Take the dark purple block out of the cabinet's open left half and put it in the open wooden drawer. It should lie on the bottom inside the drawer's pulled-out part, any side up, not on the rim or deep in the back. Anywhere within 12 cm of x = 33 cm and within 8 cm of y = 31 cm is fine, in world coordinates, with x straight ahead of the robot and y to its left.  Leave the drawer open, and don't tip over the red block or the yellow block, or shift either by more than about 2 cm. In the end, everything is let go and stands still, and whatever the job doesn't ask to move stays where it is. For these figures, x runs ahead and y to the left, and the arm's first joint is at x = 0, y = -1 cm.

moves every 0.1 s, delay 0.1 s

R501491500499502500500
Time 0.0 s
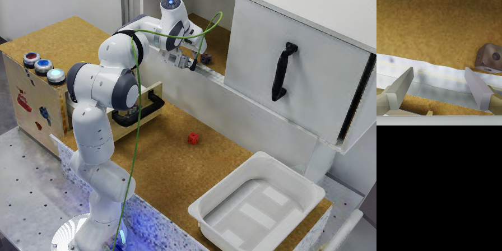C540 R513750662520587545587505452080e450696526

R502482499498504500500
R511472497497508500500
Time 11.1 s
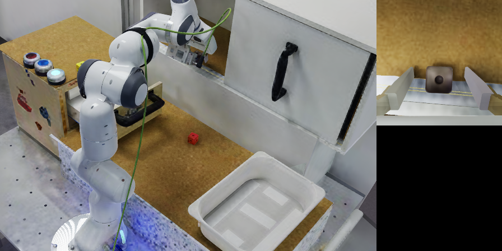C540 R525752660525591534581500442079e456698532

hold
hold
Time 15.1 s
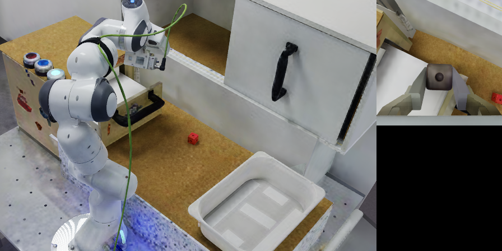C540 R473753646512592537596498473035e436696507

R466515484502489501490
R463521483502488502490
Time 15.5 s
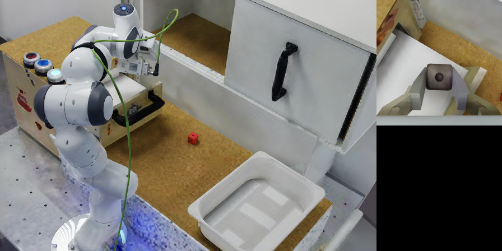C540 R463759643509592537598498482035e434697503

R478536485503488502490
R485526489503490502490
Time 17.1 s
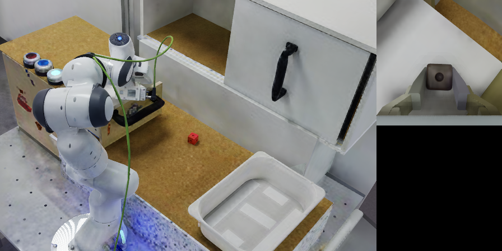C540 R456783637504592538600498495035e434698501

R496497502502498502490
R496497502502498502490
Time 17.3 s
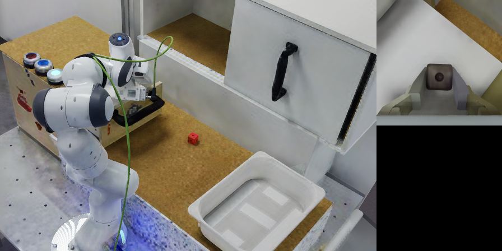C540 R456783637504592538600497495035e434698501

R496497502502498503490
R496497502502498503490
R496497502502498502490
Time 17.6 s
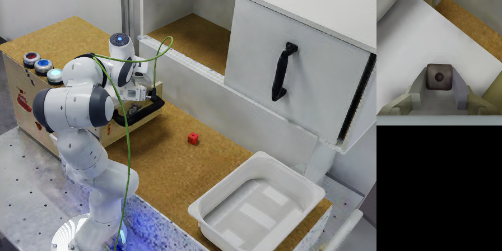C540 R456783638504592539600498495035e434698501

R498497501
R499498500
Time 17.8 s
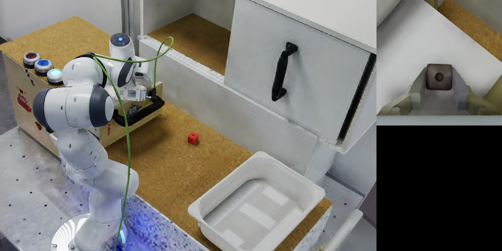C540 R455783638502592539600499496035e434698501

hold
hold
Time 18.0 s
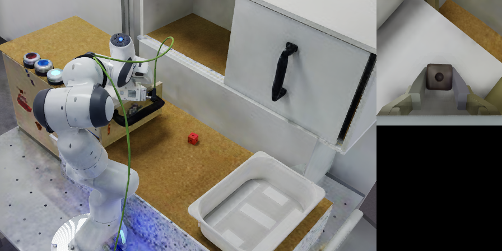C540 R455783638502592540600500497035e434698500

R500499499500500500540
R500499499500500500540
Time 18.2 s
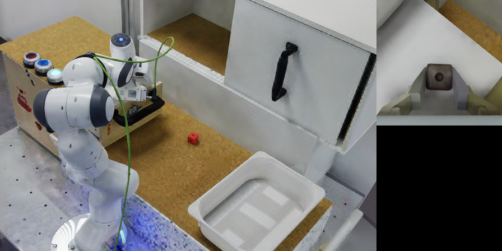C540 R455782638501592540600500497038e435698500

R500499499500500500539
R500499499500500500519
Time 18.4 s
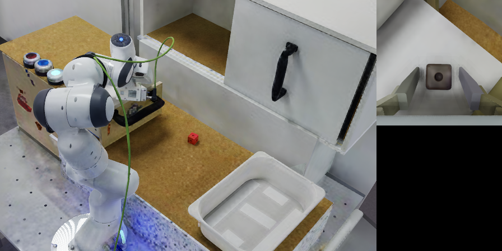C540 R455782638501592540600500497068e435698500

hold
hold
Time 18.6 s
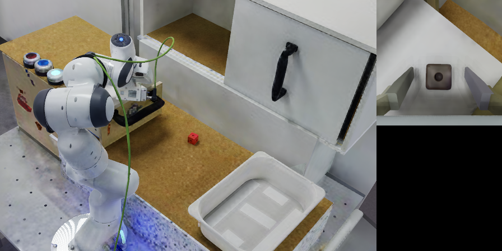C540 R455782638501592540600500497079e435698500

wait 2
R500487499
R501474499
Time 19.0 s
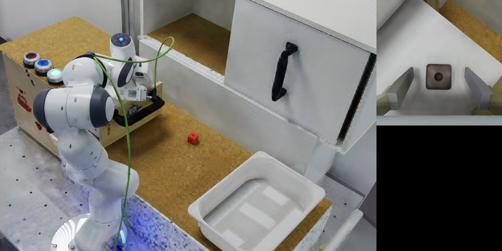C540 R455782638502591540600500497079e434698500

R501459498
R501447498
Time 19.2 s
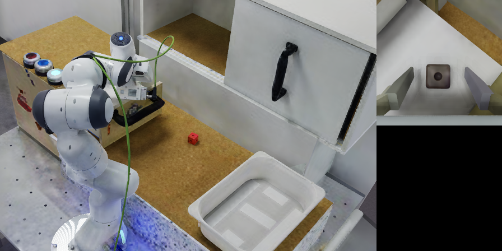C540 R455779638502591541600500497079e434698499

R501448498
R502455498
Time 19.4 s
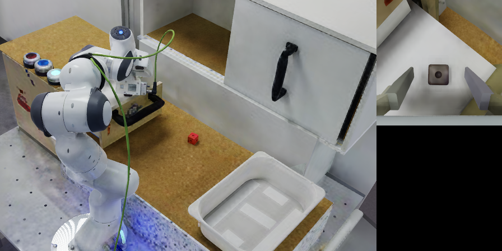C540 R455772638501591542600500497079e433699496

R502473499497500499500
R503487500497500499500
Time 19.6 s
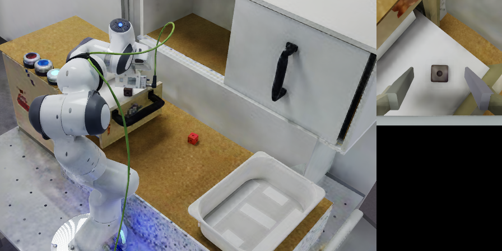C540 R455765638501590543600501497079e433699494

R504497500496500499500
R505501500496501499500
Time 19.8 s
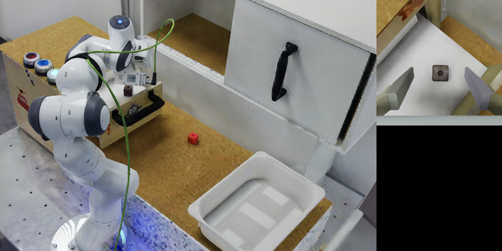C540 R454763637500590543600501497079e432699494

R505501501496501499500
R505500501496501499500
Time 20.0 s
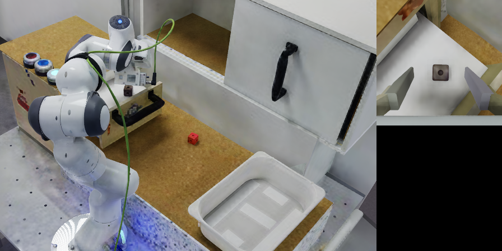C540 R454763637500591542600501497079e432699494

R506499502497501499500
R505499503
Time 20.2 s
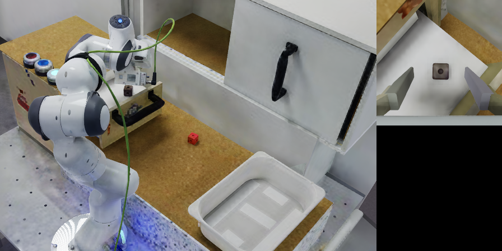C540 R455763637500591541600501498079e432699494

R504500503
R501501502
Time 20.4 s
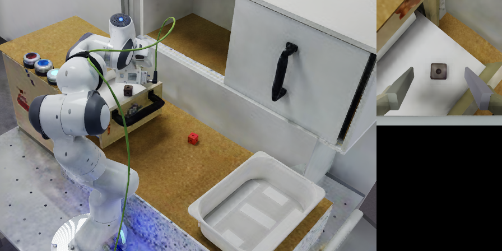C540 R456762637501592540600500498079e433699495

hold
hold
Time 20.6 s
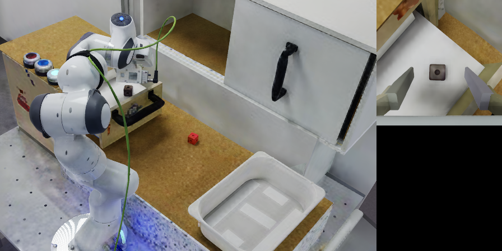C540 R456763638501592540600500497079e433699496

hold
hold
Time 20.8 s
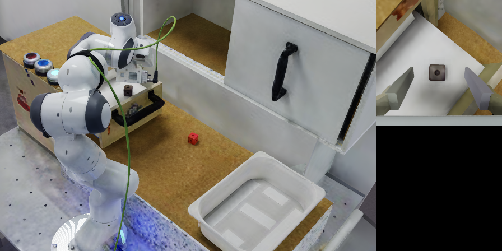C540 R456763638501592540600500497079e433699496

hold
hold
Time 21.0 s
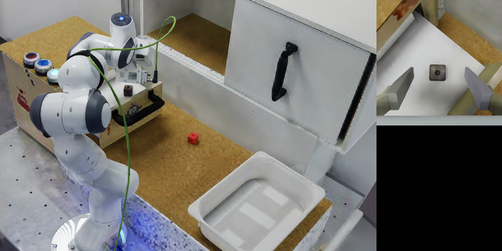C540 R456763638501592539600500497079e433699496

hold
hold
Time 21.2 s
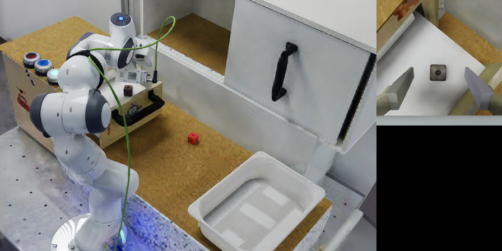C540 R456763638501592540600500497079e433699496

hold
hold
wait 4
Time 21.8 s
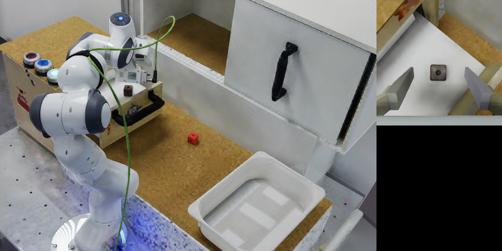C540 R456762638501592540600500497079e433699496

hold
hold
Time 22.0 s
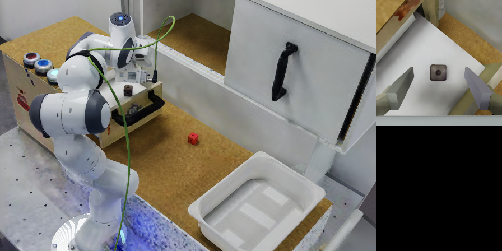C540 R456762638501592540600500497079e433699496

hold
hold
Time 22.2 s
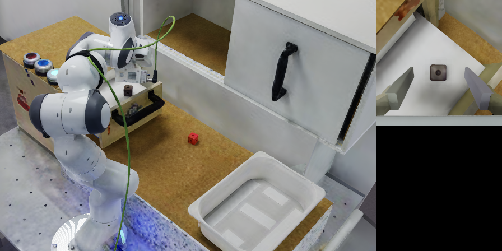C540 R456762638501592540600500497079e433699496

hold
